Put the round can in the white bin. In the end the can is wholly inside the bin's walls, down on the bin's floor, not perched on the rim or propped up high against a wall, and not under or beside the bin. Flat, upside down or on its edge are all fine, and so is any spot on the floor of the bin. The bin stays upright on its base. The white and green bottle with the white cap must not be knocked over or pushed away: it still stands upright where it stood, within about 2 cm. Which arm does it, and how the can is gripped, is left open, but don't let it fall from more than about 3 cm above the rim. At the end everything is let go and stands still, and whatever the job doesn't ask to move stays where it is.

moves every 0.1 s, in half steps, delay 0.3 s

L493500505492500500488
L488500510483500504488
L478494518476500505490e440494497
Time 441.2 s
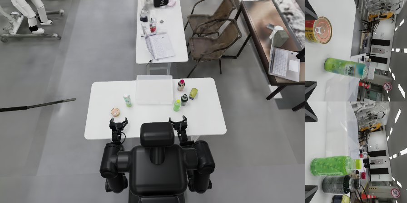C562 R543828395480511597598509519107e565789263 L427834395501515599599487501107e443792263

L474496520471500506500e422492505
L478492521471502508500
L480488525471502508500
L476486527471500506500e437494545
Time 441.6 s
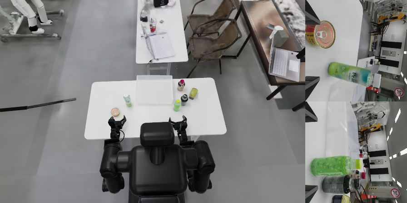C562 R543828395480511597598509519107e565789263 L423836397500534594599489504095e436791264

L471482528475500507500e436492552
L484488521483502506500
L488490519486500503500
L488496513485500502500
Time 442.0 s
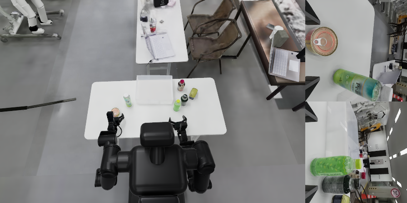C562 R543828395480511597598509519107e565789263 L419836400498552585600493506095e426790269

L484488518487500505500e472494539
L485490516489500503500e472492537
L486494515486502503500
L488498513486500503500
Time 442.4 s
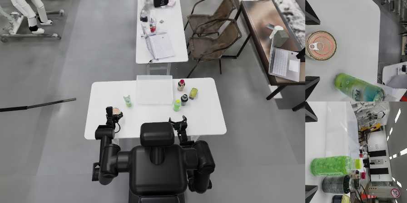C562 R543828395480511597598509519107e565789263 L416835403497563577600497506095e420790278

L489494515489500503500
L495496509
L497494506
hold
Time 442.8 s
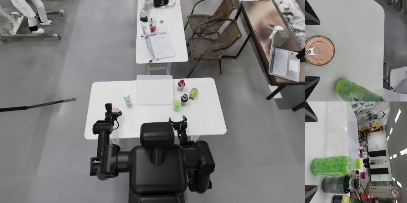C562 R543828395480511597598509519107e565789263 L414835405496570571600499506095e417789284

hold
L500518511
L501534520
L502538518
L502530513
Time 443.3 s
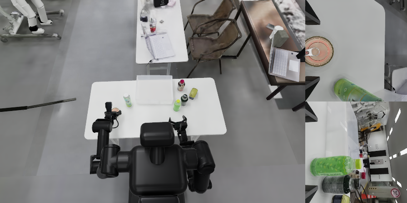C562 R543828395480511597598509519107e565789263 L413835406496571570600500506095e417789287

L503526508
L502522504
L503518503
L502516504
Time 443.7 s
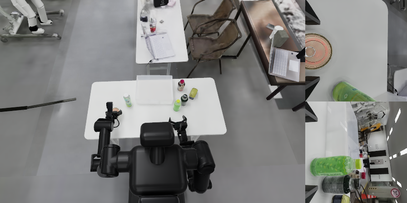C562 R543828395480511597598509519107e565789263 L413841409496571570600500506095e417789290

L502516504
L503516503
L503510503
L503506500500500500460
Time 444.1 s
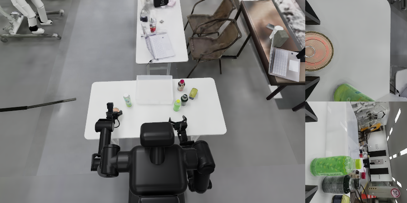C562 R543828395480511597598509519107e565789263 L413845410496571570600500506095e418789290

L501504501501500499460
L500504500500500500460
L500506497500500500460
L500506497500500500460
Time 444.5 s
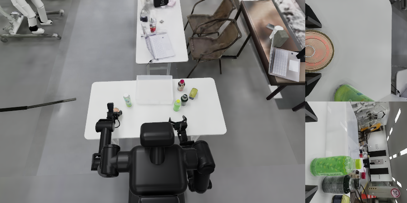C562 R543828395480511597598509519107e565789263 L413846411496570571600500506075e418789291

L501506496497500500460
L501506496
L501504496
L501504496
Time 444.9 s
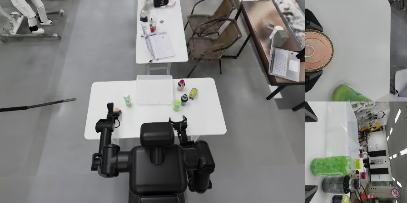C562 R543828395480511597598509519107e565789263 L413846411496570571600500506075e418789291

L501504496
L503504497
L501504499
L501504499
L501504499
L501504499
L514480494
L525456490
L555434493
L575424495507500501490
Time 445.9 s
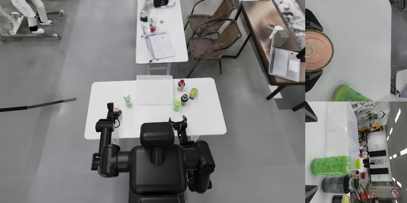C562 R543828395480511597598509519107e565789263 L414846409496572569600500506075e419789290

L584438501507502498490
L574452505504504498490
L568458508504506498490e509502514
L570454518506506500490e507500522
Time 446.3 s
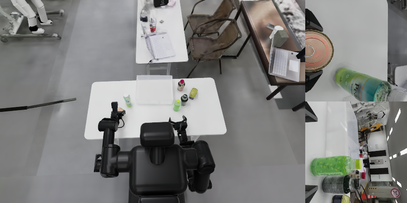C562 R543828395480511597598509519107e565789263 L425837407495572569600501506075e423791289

L563458523504506501490
L569456525504506498490
L542468519
L541468527504502498490e500496527
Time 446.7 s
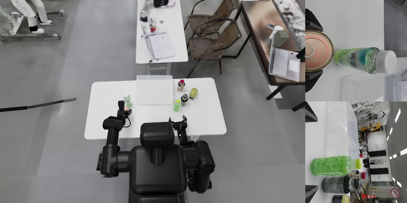C562 R543828395480511597598509519107e565789263 L439831407498572569600501503075e427792291

L550468532504502501490e502494540
L563460541506506500490
L539470528504504498490
L537472534
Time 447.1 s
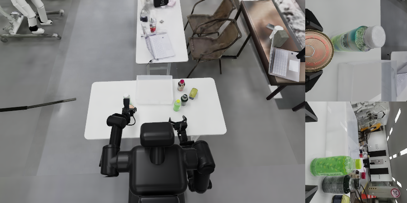C562 R543828395480511597598509519107e565789263 L451826410500572569600501500075e431792297

L543474545503502500490e499486551
L560466553504506498490e497480562
L544468562506506503490
L547470564506506500490
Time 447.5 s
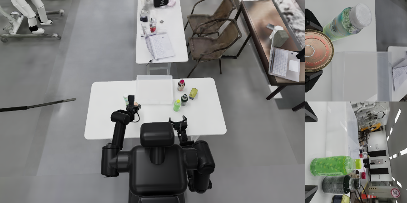C562 R543828395480511597598509519107e565789263 L462823416503572569600499497075e434790305

L548470566
L527476544e495476547
L525482547503502500490e487470550
L518490563503504503490
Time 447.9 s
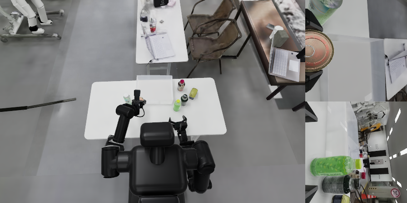C562 R543828395480511597598509519107e565789263 L470820425504572570600500494075e435787315

L534482575503506500490
L532492575
L526502575504504498490
L523510573503504500490e508446562
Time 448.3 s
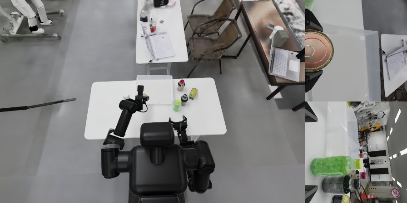C562 R543828395480511597598509519107e565789263 L476820434506572569600500491075e436781325

L513522563e511450553
L501528552
L503530538
L508520532
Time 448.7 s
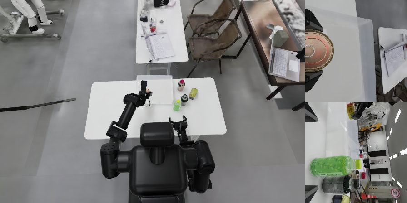C562 R543828395480511597598509519107e565789263 L482824447509572569599499488075e441773336

L504506525
L501504517e501482514
L501506514e496484513
L492508512
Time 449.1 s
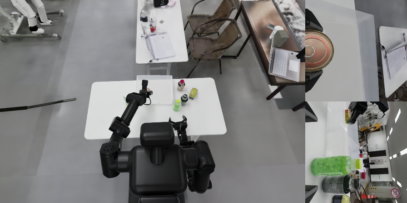C562 R543828395480511597598509519107e565789263 L483832454508572569599500488075e446767342

L495504512
L500502511
L502500513
L502500513
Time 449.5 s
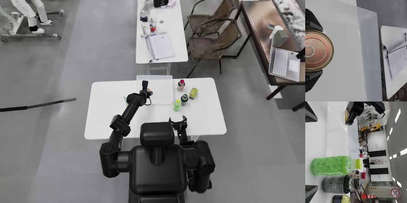C562 R543828395480511597598509519107e565789263 L483836454508572569599500488075e447765344

L502498510
L502492510e495492506
L500488511e492492506
L493486513
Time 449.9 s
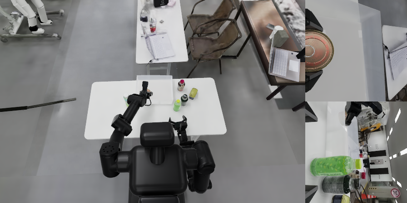C562 R543828395480511597598509519107e565789263 L483839455508572569599500488075e449764344

L495486512
L496486510
L496486510
L499490507
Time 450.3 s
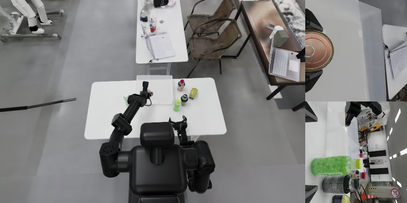C562 R543828395480511597598509519107e565789263 L483839455508572569599500488075e449763345

L500494503
L500496503
hold
L500500500501502499520
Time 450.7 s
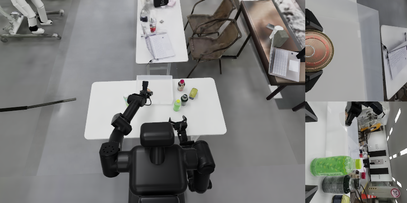C562 R543828395480511597598509519107e565789263 L483837456508571570599500488075e449763345

L503498500501502499520
L499502499500500500518
L499506499499500501507
L500504497
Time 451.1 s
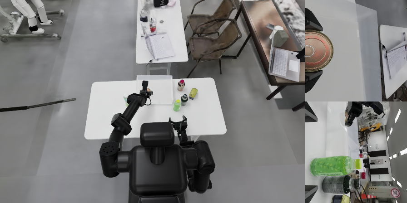C562 R543828395480511597598509519107e565789263 L483837456509571570599500488082e449763345

hold
hold
L497504497
L497486497
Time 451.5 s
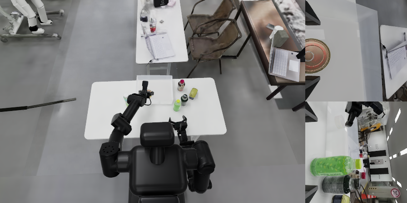C562 R543828395480511597598509519107e565789263 L483837456509571570599500488094e449763345

L498468496
L500442492
L499428480
L498420479
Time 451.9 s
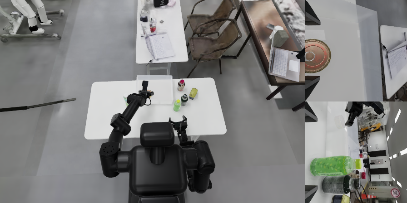C562 R543828395480511597598509519107e565789263 L483836455508571570599501488094e446764344

L498420479
L498450490e467496497
L499482499e483494501
hold
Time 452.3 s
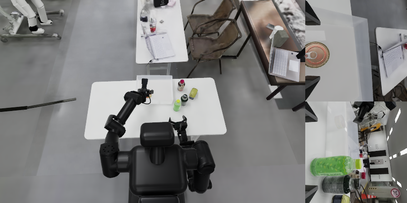C562 R543828395480511597598509519107e565789263 L482822451508571569599501488094e438766342

hold
hold
hold
hold
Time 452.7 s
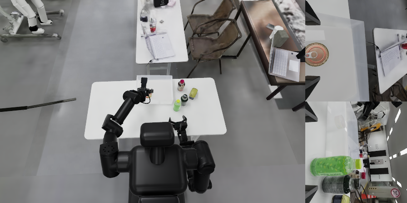C562 R543828395480511597598509519107e565789263 L482818450509571570599500488094e434766342

hold
hold
hold
hold
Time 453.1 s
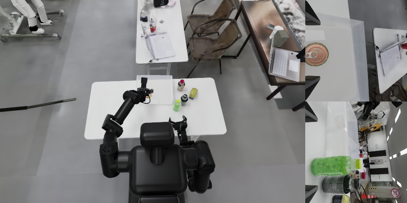C562 R543828395480511597598509519107e565789263 L482818450509571570599500488094e434766342

hold
hold
hold
hold
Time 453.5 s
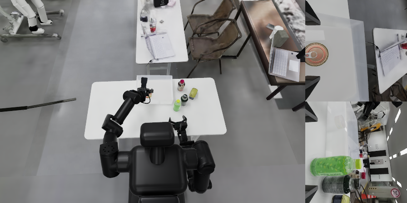C562 R543828395480511597598509519107e565789263 L482818450509571570599500488094e434766342

hold
hold
hold
hold
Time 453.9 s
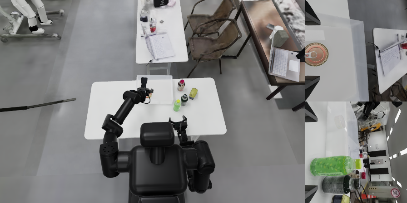C562 R543828395480511597598509519107e565789263 L482818450509571570599500488094e434765342

done
